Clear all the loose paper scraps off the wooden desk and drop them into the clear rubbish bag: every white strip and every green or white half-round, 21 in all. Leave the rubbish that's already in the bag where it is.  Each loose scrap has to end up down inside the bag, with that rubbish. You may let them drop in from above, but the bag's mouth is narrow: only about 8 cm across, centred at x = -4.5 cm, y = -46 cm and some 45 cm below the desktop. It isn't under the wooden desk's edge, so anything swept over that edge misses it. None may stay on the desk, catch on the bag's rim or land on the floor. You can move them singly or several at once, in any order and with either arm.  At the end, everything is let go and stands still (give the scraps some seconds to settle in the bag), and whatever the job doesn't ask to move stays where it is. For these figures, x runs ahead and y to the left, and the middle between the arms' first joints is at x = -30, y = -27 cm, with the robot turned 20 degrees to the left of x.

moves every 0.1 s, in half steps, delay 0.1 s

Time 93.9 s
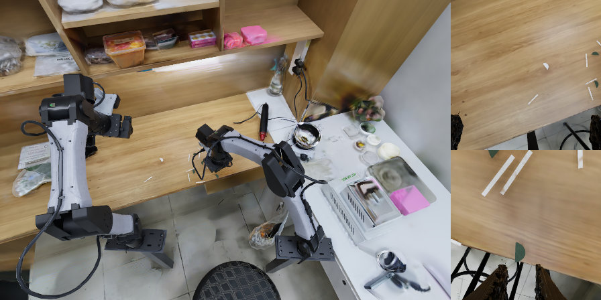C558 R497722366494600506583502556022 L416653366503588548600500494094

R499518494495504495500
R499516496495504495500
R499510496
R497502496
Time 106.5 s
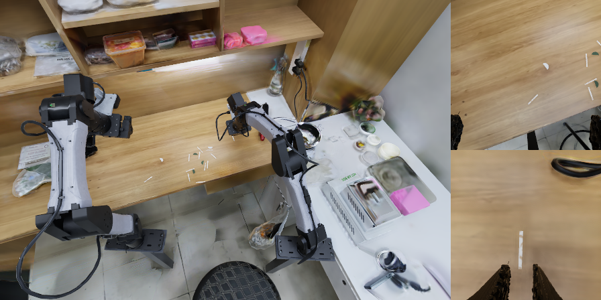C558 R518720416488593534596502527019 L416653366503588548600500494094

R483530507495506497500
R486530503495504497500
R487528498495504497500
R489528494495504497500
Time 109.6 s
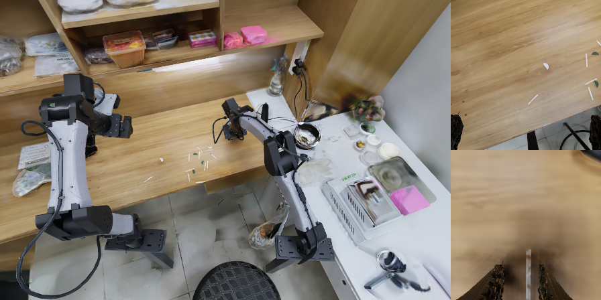C558 R515731416492595529597500525024 L416653366503588548600500494094

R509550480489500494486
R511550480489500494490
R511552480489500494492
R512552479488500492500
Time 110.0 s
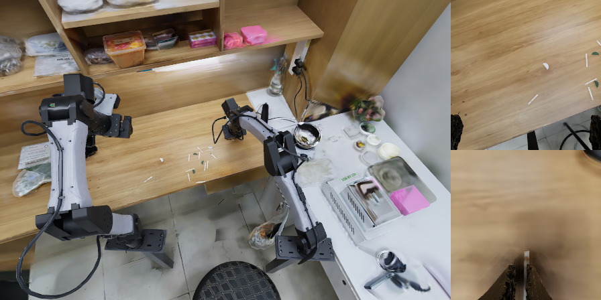C558 R515731416491595529597501525008 L416653366503588548600500494094

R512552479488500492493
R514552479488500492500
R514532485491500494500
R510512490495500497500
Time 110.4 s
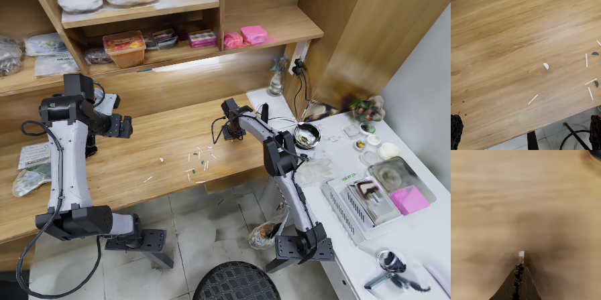C558 R514731416491595529597501526002 L416653366503588548600500494094

R509490494500500498500
R508468497502500500499
R504448501507500503499
R503426504511500504499
R505430503511500504499
R505434503509500504499
R501432506509500504499
R501432506509500504499
R501432506509500504499
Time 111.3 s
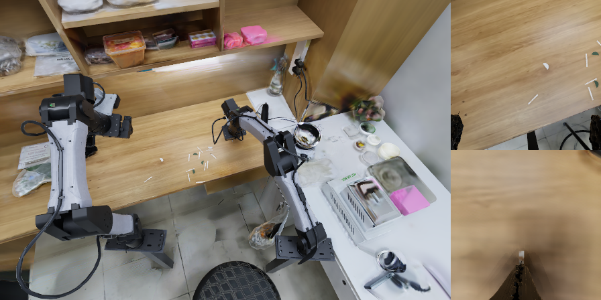C558 R515731416492595529597500525002 L416653366503588548600500494094

R499432508511500506499
R499432508511500506499
R499434508511500506499
R499444506509500504499
R501468504
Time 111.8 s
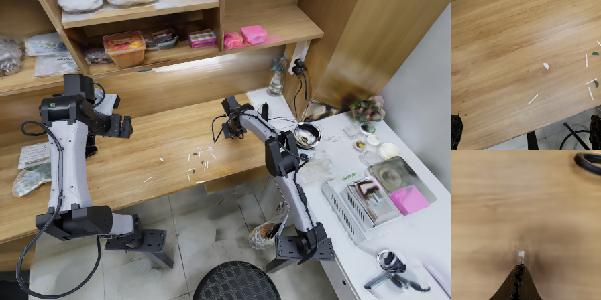C558 R514723417490594533597502525002 L416653366503588548600500494094

R504496499
R504512497
R502514498
R500512498
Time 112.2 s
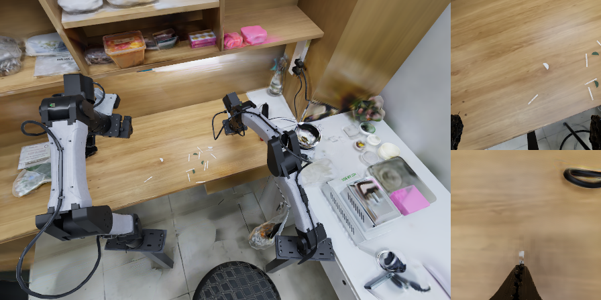C558 R515721417489593534597502525002 L416653366503588548600500494094

R500512498
R500512498
R500512498
R500512498
R500510498
R500510500
R500508500
R498506500
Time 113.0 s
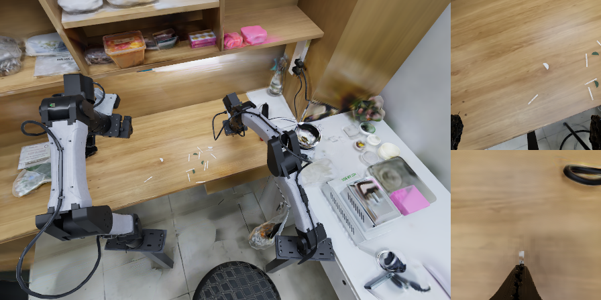C558 R515722416490594533597502525002 L416653366503588548600500494094

R498506500
R498506500
R498504502
R498506500
R498504500
R498504502
R498504502
R498504500
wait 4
R506498489
R512498477498500500499
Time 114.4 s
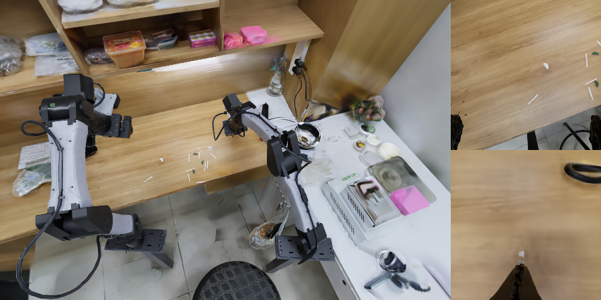C558 R515723416490594533597501525002 L416653366503588548600500494094

R524494453496502499499
R529462446500502502499
R529430446507502507499
R530428442505502507499
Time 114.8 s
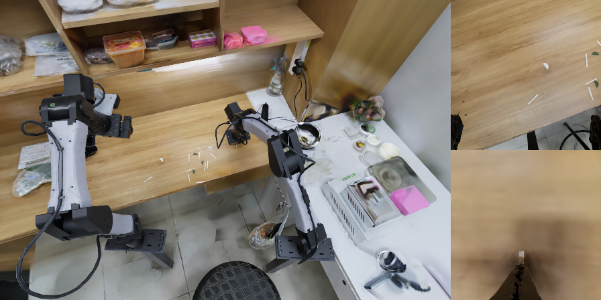C558 R521730404495597523597499525002 L416653366503588548600500494094

R527434446508504509499
R529442446506504509499
R530448442503504508499
R530450442504506509499
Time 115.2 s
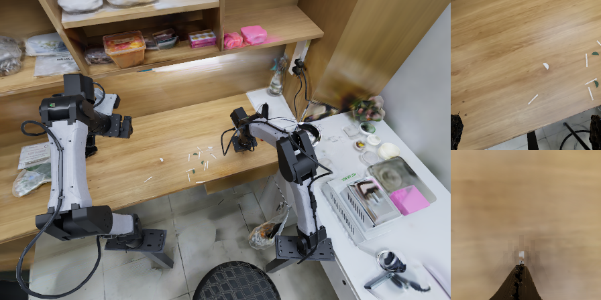C558 R527727393497598520597498525002 L416653366503588548600500494094

R532450439504506509499
R531450437504506509499
R532452439502506510499
R531456437501506508499
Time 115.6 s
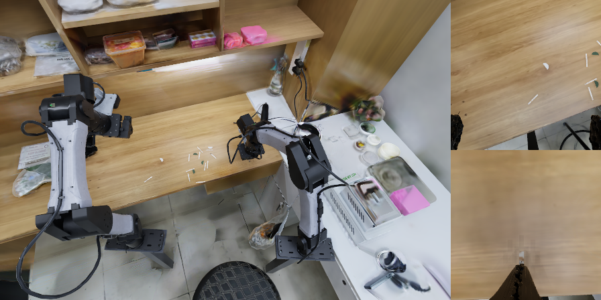C558 R534725381499599517597497524002 L416653366503588548600500494094

R533462435499506508499
R534464431499506508499
R536466430499506508499
R538468428498506509499
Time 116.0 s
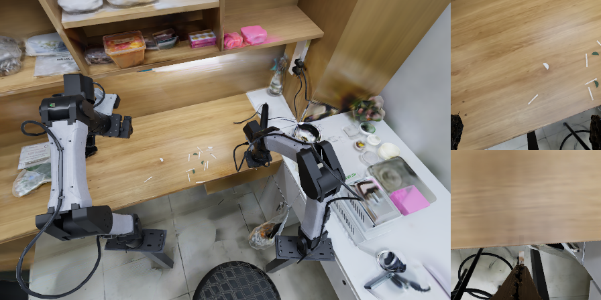C558 R541723370500599513597497522002 L416653366503588548600500494094

R538470428497506507499
R539472426495506507499
R543474423493506505499
R546476418491504506499
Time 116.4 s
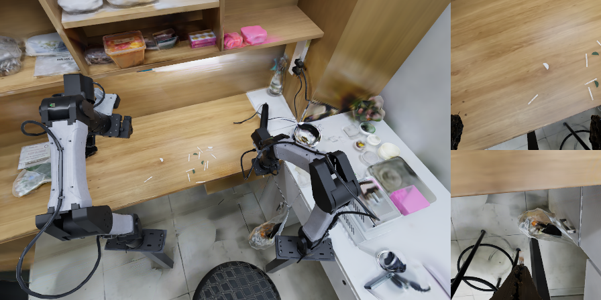C558 R547721360500599512598497520002 L416653366503588548600500494094

R549480414489504504499
R550484407488502502499
R552484407486500503499
R552486407486498503499
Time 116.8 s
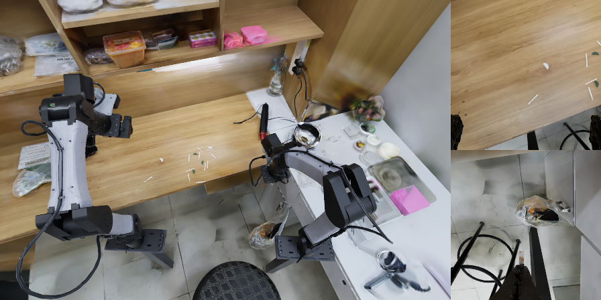C558 R555720350501600509599498516002 L416653366503588548600500494094

R551486413486498503499
R546490418486496503499
R538492428486496503499
R531492435486496503499
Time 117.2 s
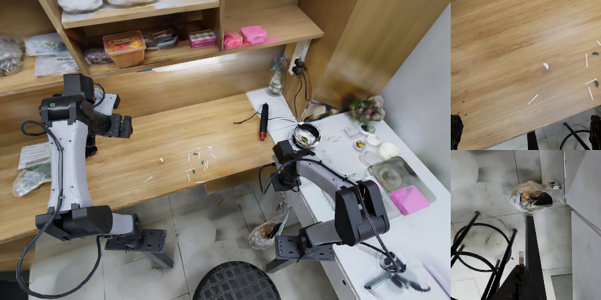C558 R563719341502600505599497515002 L416653366503588548600500494094

R524492441489496504499
R521492445491496504499
R517494450491496504499
R514494455491496506499
